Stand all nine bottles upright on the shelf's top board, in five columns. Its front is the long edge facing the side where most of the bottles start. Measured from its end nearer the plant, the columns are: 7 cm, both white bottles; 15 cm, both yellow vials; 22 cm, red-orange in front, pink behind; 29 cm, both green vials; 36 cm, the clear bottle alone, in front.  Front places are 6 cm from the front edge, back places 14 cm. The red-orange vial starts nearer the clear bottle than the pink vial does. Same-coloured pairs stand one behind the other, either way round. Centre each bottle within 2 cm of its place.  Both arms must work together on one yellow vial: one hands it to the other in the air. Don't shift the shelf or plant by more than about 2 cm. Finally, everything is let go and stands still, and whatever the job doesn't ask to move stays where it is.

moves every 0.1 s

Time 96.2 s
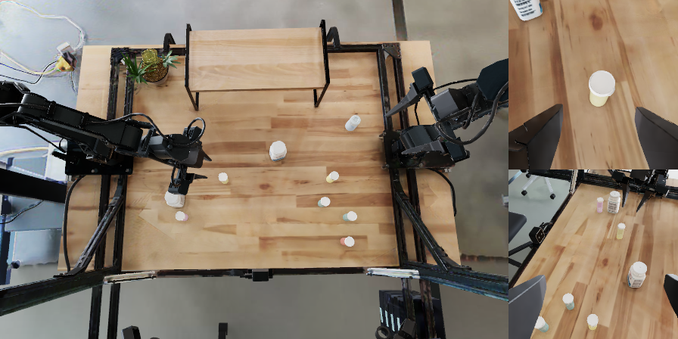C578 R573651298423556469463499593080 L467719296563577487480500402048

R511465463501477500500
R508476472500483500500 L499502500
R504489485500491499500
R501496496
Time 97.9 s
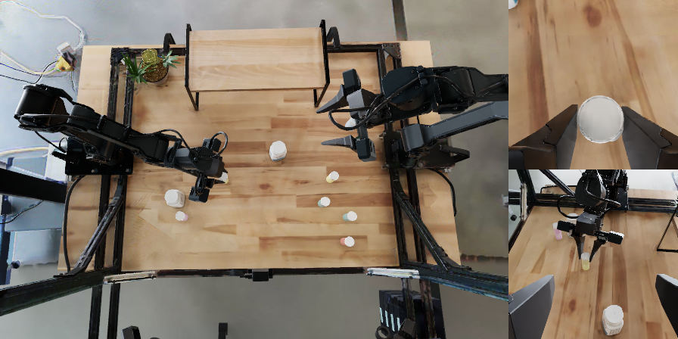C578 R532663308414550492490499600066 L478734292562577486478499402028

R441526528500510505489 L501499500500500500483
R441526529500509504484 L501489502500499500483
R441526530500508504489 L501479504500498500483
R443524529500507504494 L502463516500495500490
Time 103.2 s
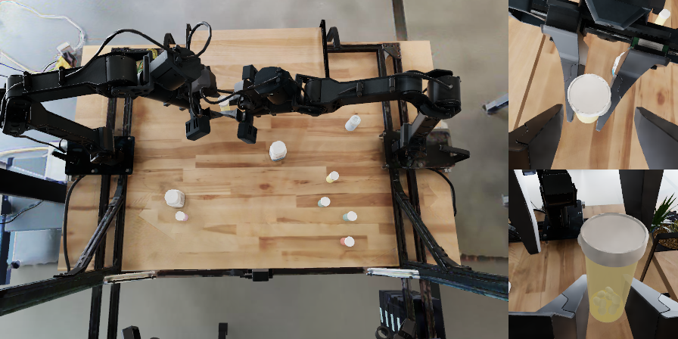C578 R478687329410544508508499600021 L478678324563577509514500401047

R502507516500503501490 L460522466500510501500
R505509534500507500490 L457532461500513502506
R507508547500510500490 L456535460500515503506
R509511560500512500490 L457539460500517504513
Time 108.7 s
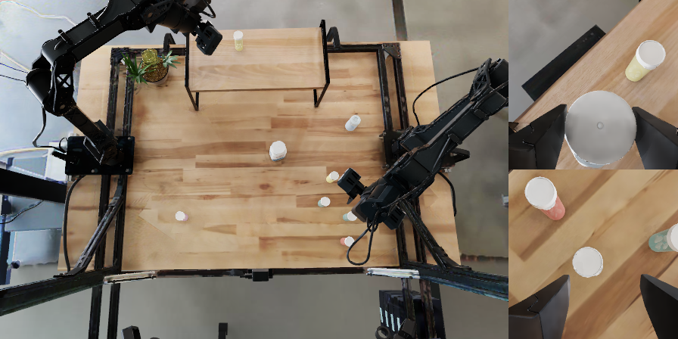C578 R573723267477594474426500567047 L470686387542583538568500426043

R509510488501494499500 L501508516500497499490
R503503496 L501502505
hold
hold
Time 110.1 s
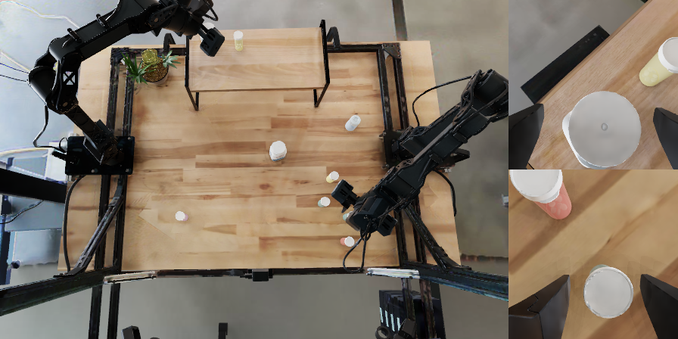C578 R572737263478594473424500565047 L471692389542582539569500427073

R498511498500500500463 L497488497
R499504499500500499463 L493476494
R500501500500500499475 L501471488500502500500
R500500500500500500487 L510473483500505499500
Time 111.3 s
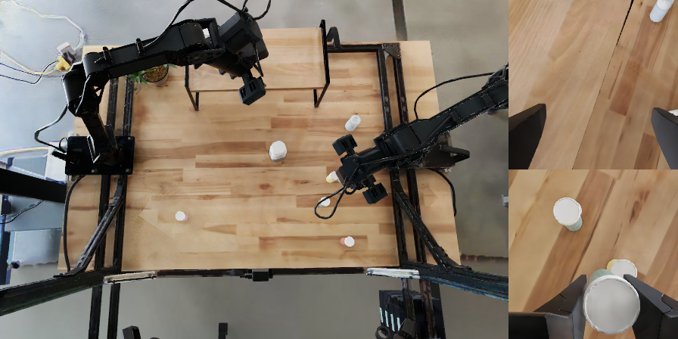C578 R562716292469594486459500591024 L507687349555582517530499405067

R484465561500530500490 L546519450501514498489
R484466561500530500490 L545521450501513496494
R484467562500529500490 L543526450501512493492
R484468562500529500490 L542528450501511490495
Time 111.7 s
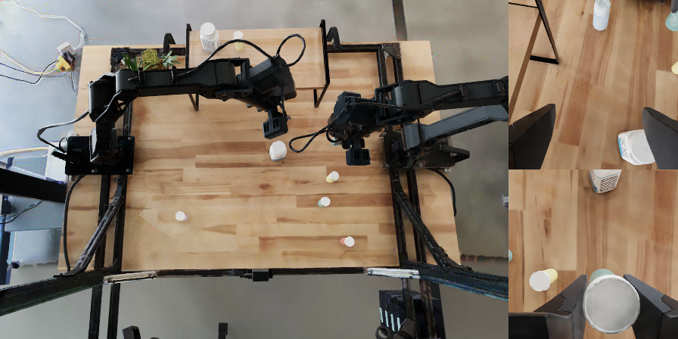C578 R555704313466594498495500600024 L523695332561579509515500401058

R483469563500527501490 L539532451501510489492
R482471563500525501490 L537535451500510488494
R479477564500522500490 L534539451500510488495
R477482564500520500490 L532541452500509489500
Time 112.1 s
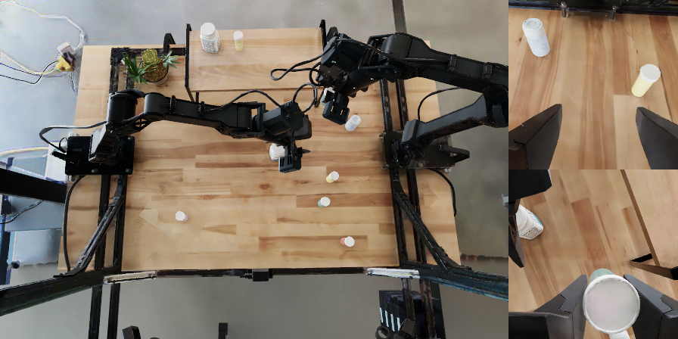C578 R545692342467594512534500594024 L540711310575566499499499400049

R473489565500517500490 L529541456500508490500
R471494565500515500490 L526541460499507492500
R470500565500513500490 L520533470499505495500
R469502564501511501490 L516524480500503497500
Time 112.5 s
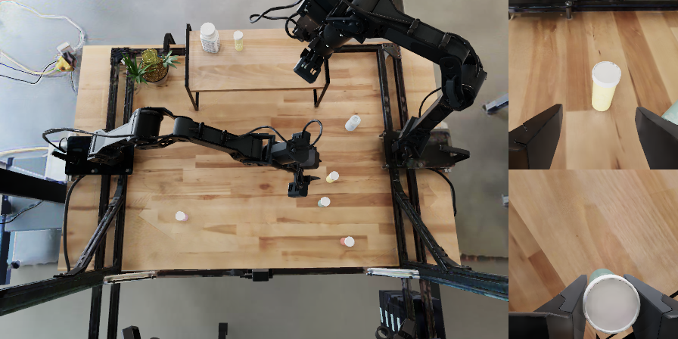C578 R533690368471594518552500585024 L549726296581559491490500401048

R470507561501509501490 L509511491
R470510557500507501490 L503504497
R478514540500505500490
R486516525
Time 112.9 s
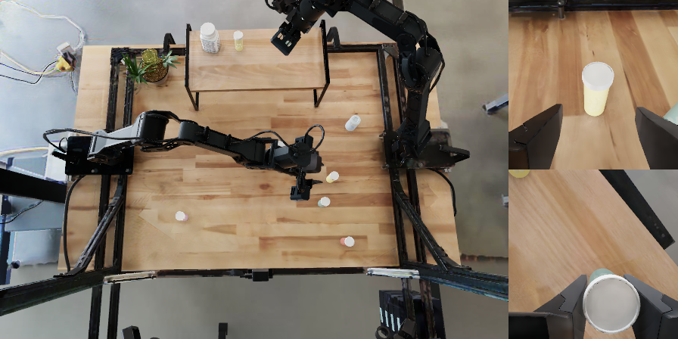C578 R522695387472594521560500580024 L551728294581558491489500401048

R493510511
R498503504
hold
hold
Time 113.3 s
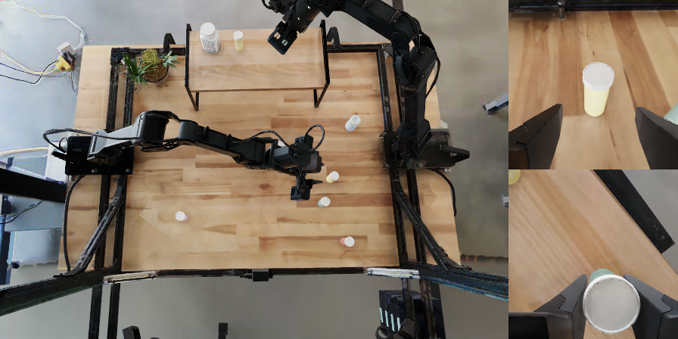C578 R521697389472594521560500580024 L551728294581558491489500401048

hold
hold
R499506500 L510507499
R499513500 L520513497
R499514500 L524518497
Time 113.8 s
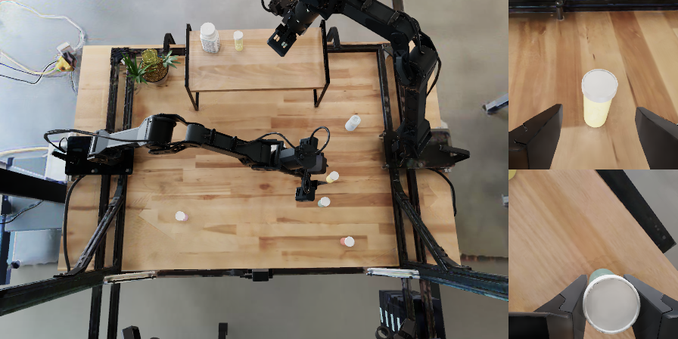C578 R521700389472594521560500580024 L556732294581558491489500401048

R500510501 L524518497
R500505500500500500525 L519514498
R501502500500500500525 L513509499
R500500500500500500519 L506504499500500499462
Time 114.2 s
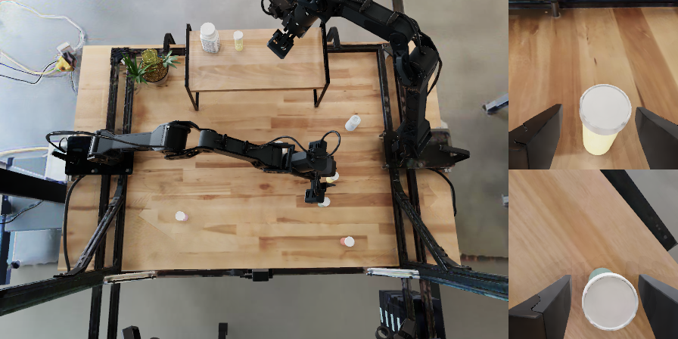C578 R521702389472594521560500580046 L563737293581558491489500401042

L502502501500500499462
L500502500500500500475
L500500500500500500488
L500501500500500500488
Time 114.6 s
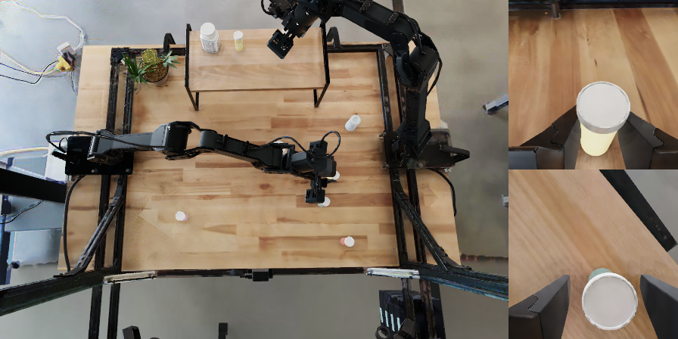C578 R521702389472594521560500580047 L563737293581557491489500401023

L499501501500500501488
R508492494 L500500499
R516483487
R531481471 L497493503
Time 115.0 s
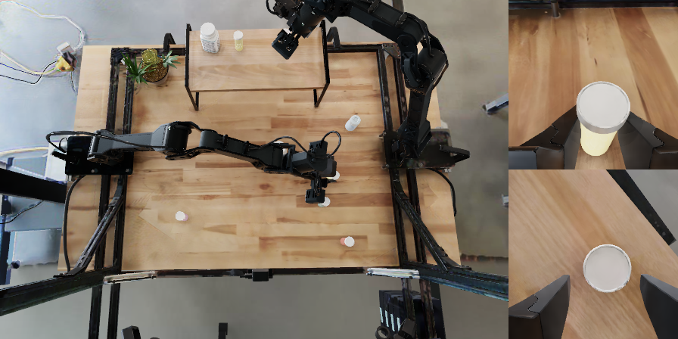C578 R526698385472594521560500580047 L563737293581558491489500401023

R542483459501499501500 L494485507500499500490
R545491449501496502500 L482476519500497500490
R545495445501495502500 L472473530500495500490
R539501439501492502500 L463473541500492500490
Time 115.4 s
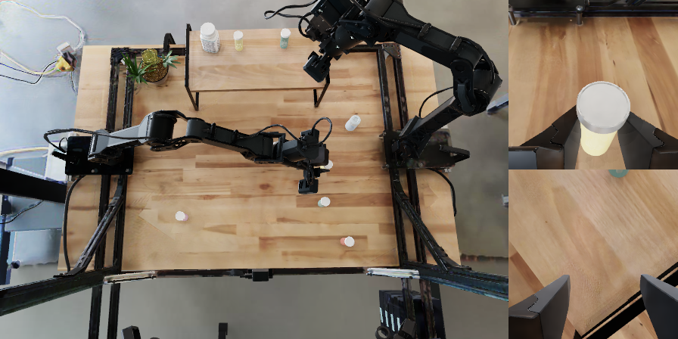C578 R542694368470593521557500582047 L556729299581558494492500400023

R534503436501489502500 L460473546500490500490
R525508433501483502500 L457474548499488500490
R519511431501479502500 L457476547499487501490
R512515429501474503500 L457474547500485501490
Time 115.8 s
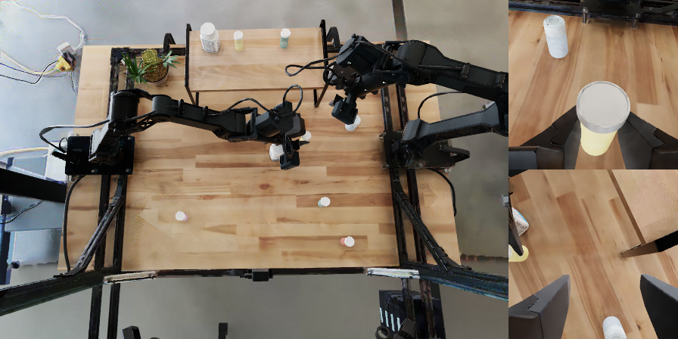C578 R554697338462592513532500595047 L537716320581558509511500401022

R508517428501471503500 L457471546500485500490
R504518428501468503500 L457468544500484500490
R503519429500466503500 L457466544500483500490
R505521429500466503500 L457467544499482501490
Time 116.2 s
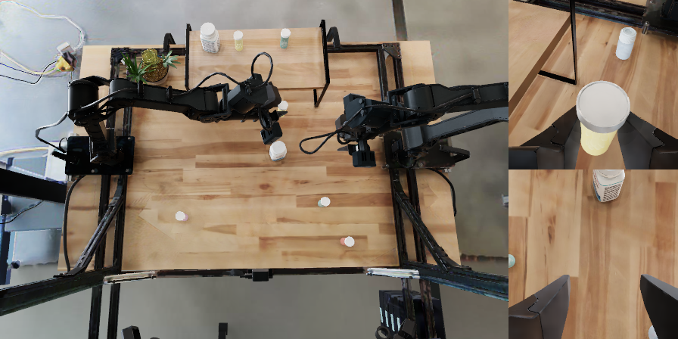C578 R557704312456590497494500600047 L522705336578557525530500405022

R506522428499466503500 L457470545499481501490
R510521428499467503500 L456476548499481500490
R512521430499468502500 L456482551500480500490
R515522431499470502500 L458491550500481500490
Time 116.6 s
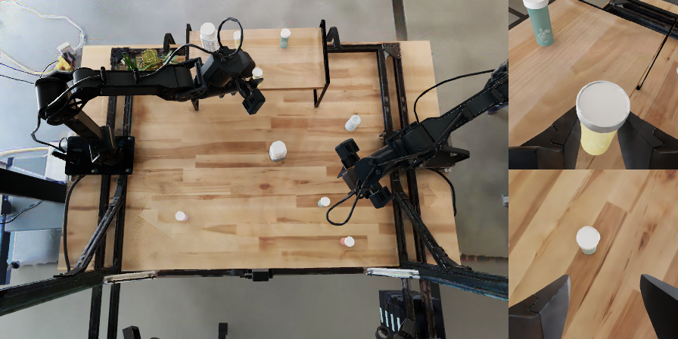C578 R562714280460588474445500583047 L502694358567558547558500418022

R516523431498472502500 L460496548500481501490
R517522434498475502500 L471505534500487501490
R518522438499478501500 L482510521500492500490
R513519453499485501500 L493509508499497500490
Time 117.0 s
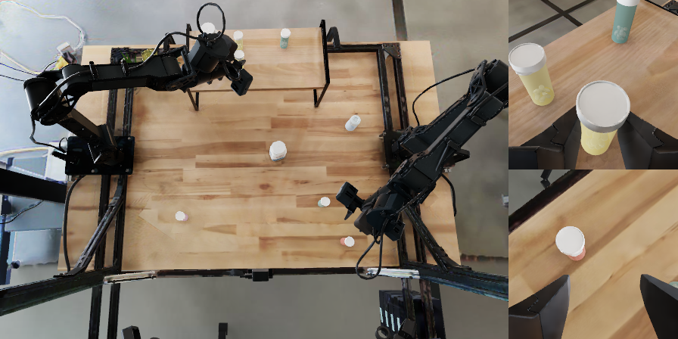C578 R570723255470587460420500560047 L492696370558558557570500429022

R508516466499490500500 L498503503
R503508484500496500500
R501502495
hold
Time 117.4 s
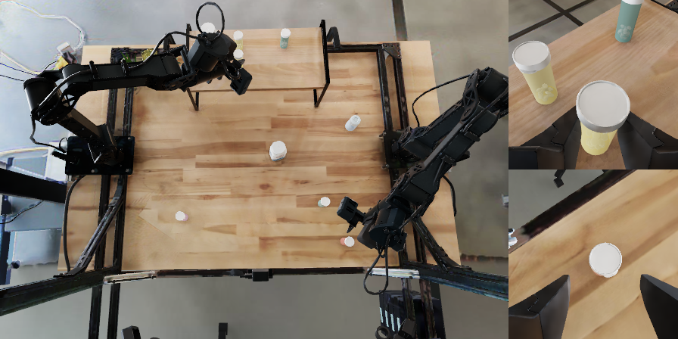C578 R572726249472587458417500555047 L491696370558558557570500429022

hold
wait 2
R497509496 L499507499
R494519493 L499514498
R492525491 L499515499
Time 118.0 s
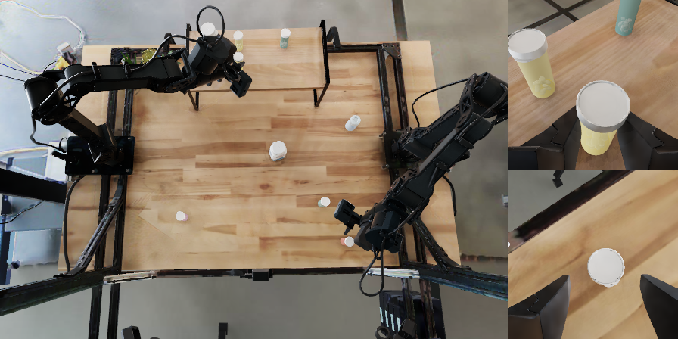C578 R570731247472587459417500555047 L491699370558558557570500429022

R491527490 L500511500
R493522492 L499505500501499500526
R495516494 L499502500500499500526
R498509497500500500463 L499503500500500501519
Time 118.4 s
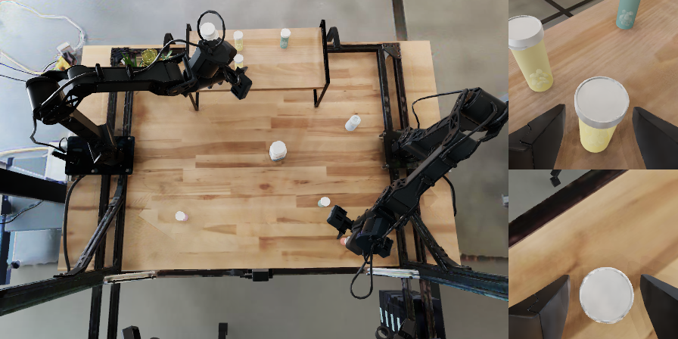C578 R568739244472587459417500556041 L491701369558558558571500429046

R499503499500500500463
R500501500500500500475
R500500500500500500488
R501500499500500500488
R501500500500500500488
L491493492500501500500
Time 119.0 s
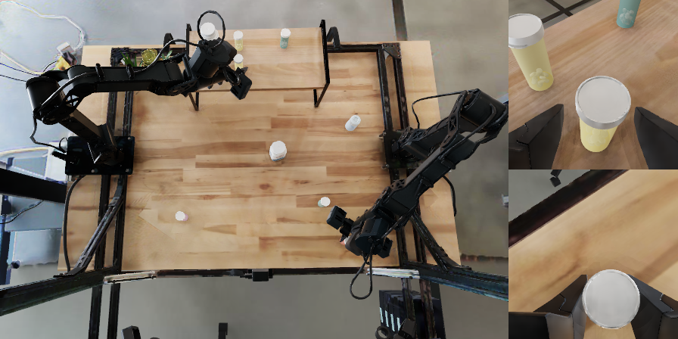C578 R568739244472587459417500555023 L491701369558558557571500429047

L483487484499503501500
R498492504500501500490 L470490466498507502500
R497483508500503500490 L460499452497511503500
R491471522500507500490 L459510441497517505500
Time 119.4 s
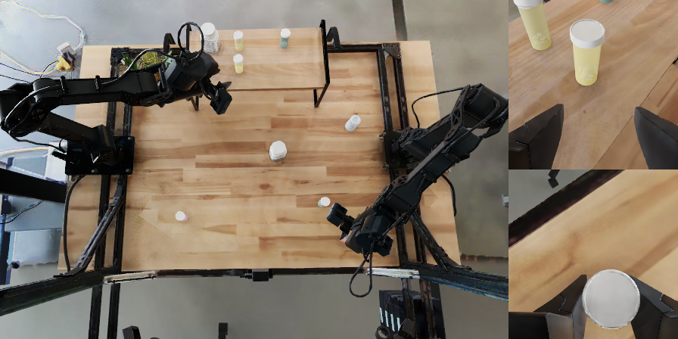C578 R567734246471587459418500558023 L478698354562562549562500422047

R485465536500512500490 L462515438497520506500
R479463549500517500490 L466518435497524507500
R477463555500520500490 L469518433497527507500
R474465559500523500490 L471518432498530507500
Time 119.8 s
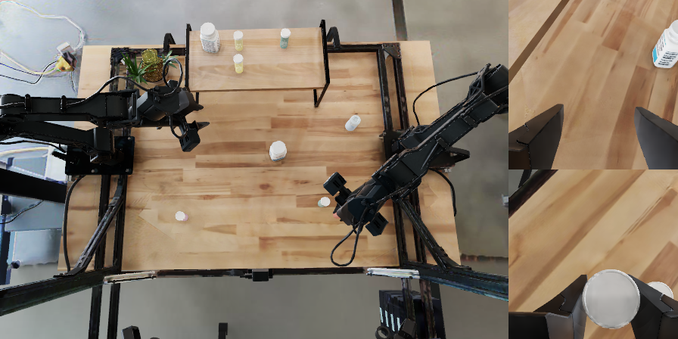C578 R557720266462587468435500576023 L465705327568569523531500405047

R474467559500524500490 L471518431498533507500
R474470561500525500490 L471519432499535507500
R473471561500525500490 L471519432500536506500
R471474562500525501490 L469519433501535504500
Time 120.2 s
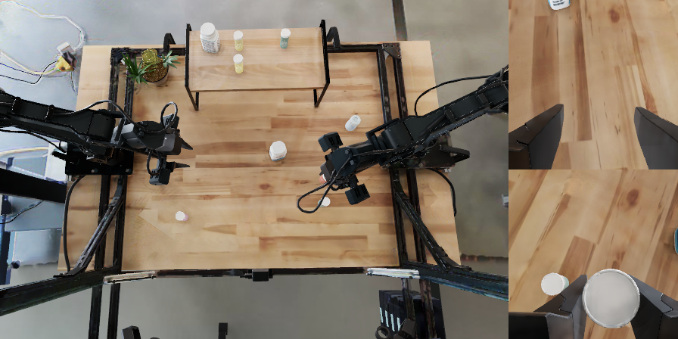C578 R545708290453587483465500594023 L454713299564576488483499402047

R471476562500525501490 L468518434501535503500
R470480563500524500490 L468518437501533502500
R470482564500524500490 L468518439500531501500
R469485563500522500490 L477517454500522500500
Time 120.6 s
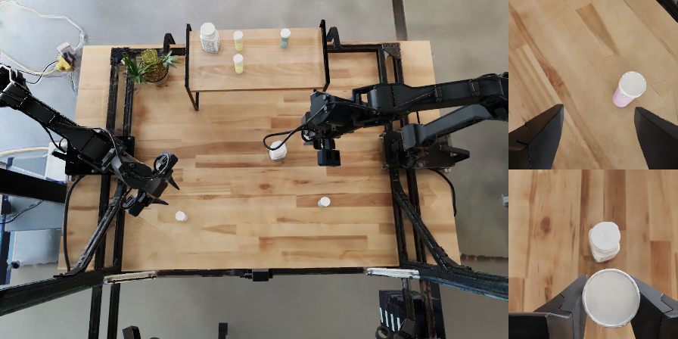C578 R532700315450587500499499600023 L442720274551577463442499419047

R469487562500520500490 L486514468500514499500
R468489563500518501490 L495508485500506500500
R467489564500517501490 L499502496
R468489564500515501490
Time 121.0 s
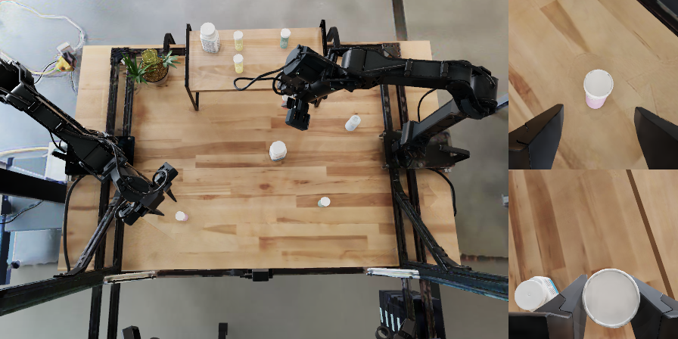C578 R518696341451586513524499597023 L440723268548578459435500424047

R468490563500514501490
R470494560500512500490
R472496558500511500490
R480504542500507500490
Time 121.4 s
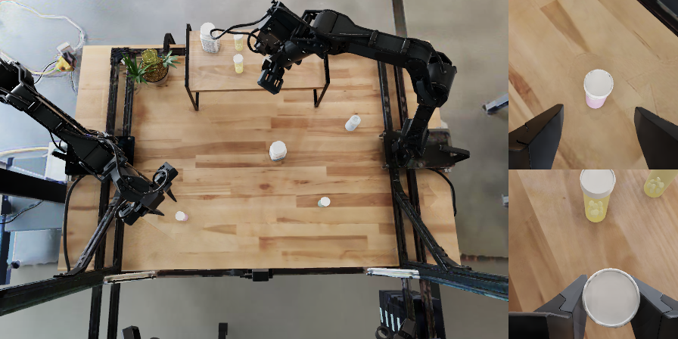C578 R506694364454586520539499592023 L440723268548577459435499424047

R487510527500504501490
R494508510
R498503504
hold
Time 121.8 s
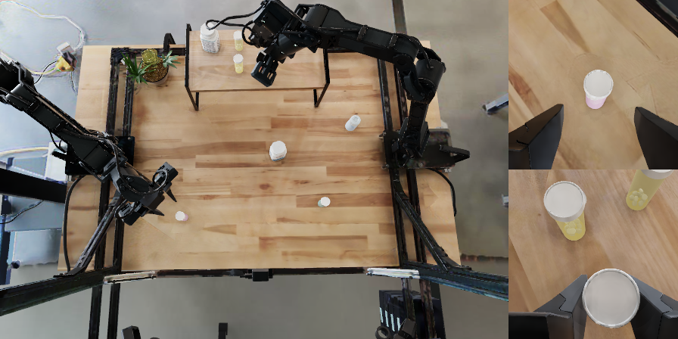C578 R504697369454586521542500591023 L440723268548577459435499424047

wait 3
R500506500 L505509495
R499513500 L510517490
R499514499 L514523487
R500510500 L515525486
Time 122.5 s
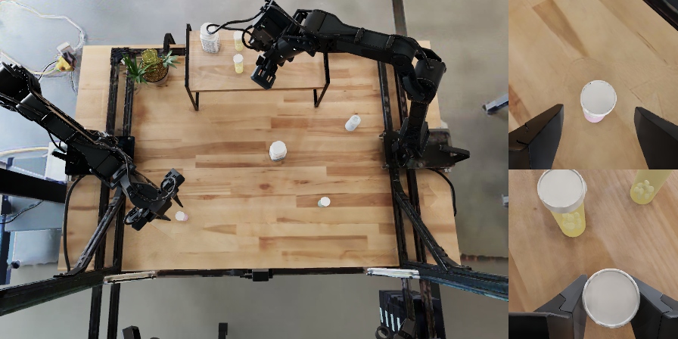C578 R503701369454586521542500591023 L444730264548577458435499424047

R500506500500500499525 L512520488
R500502499500500500525 L509515491
R500500500500500500519 L504508496500501500463
L501502499500501499463
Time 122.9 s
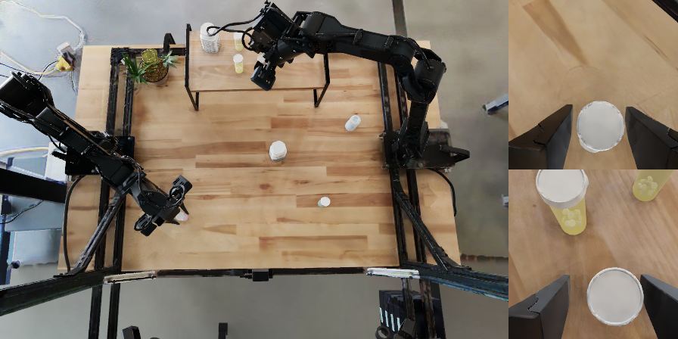C578 R503702369454586521541500591047 L447734262548577458435499424031

L499501501500500500476
L499501501500500500484
L500501500500500500484
L499501500501500500484
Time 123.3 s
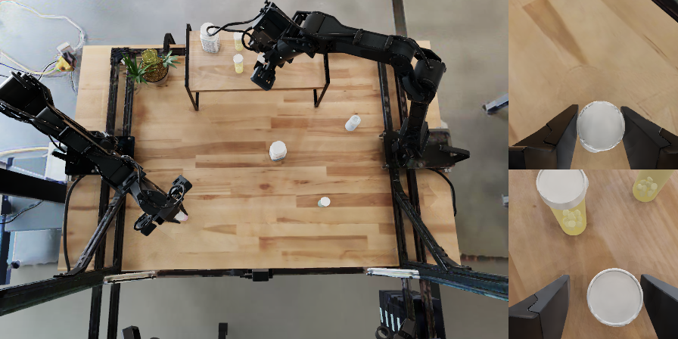C578 R503702369454586521541500591047 L447734262548577458435500424028

R509492495
R518484490
R534491475499499500500 L503492505500498500490
R546502464499497500500 L505484509500497500490
